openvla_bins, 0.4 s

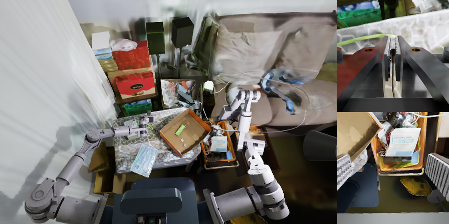R 348 76 1179, -2 49 87, 100 -3 4, 81. L -132 36 1425, 7 -8 99, 100 0 -7, 4. Camera 1331, 0 -47 -88

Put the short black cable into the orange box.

128 128 128 128 128 128 255 166 101 75 132 151 152 3
